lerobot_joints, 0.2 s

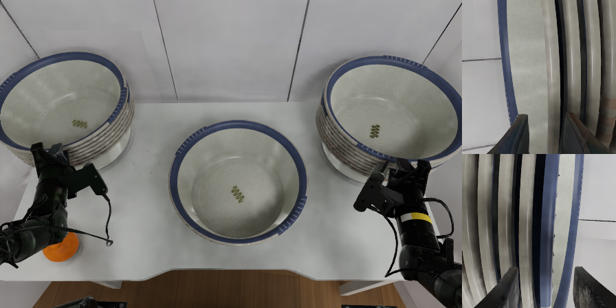R joints -12 71 -9 -1 -42 -89, 314 -363 226, 94 -21 -27, 26 -6 96, 30. L joints 17 82 -18 1 -45 90, 347 419 214, 91 33 -27, -25 -8 -96, 22. Camera -5 -2 804, 51 2 -86, 2 -100 -1
{"right_j1.pos": -12.4, "right_j2.pos": 71.2, "right_j3.pos": -8.8, "right_j4.pos": -0.7, "right_j5.pos": -42.3, "right_j6.pos": -88.5, "right_grip.pos": 30, "left_j1.pos": 17.0, "left_j2.pos": 82.0, "left_j3.pos": -17.9, "left_j4.pos": 0.8, "left_j5.pos": -45.5, "left_j6.pos": 89.7, "left_grip.pos": 22}

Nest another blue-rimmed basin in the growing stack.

{"right_j1.pos": -12.4, "right_j2.pos": 71.2, "right_j3.pos": -8.8, "right_j4.pos": -0.7, "right_j5.pos": -42.3, "right_j6.pos": -88.5, "right_grip.pos": 30, "left_j1.pos": 16.9, "left_j2.pos": 82.6, "left_j3.pos": -19.1, "left_j4.pos": 0.7, "left_j5.pos": -44.9, "left_j6.pos": 89.7, "left_grip.pos": 21}
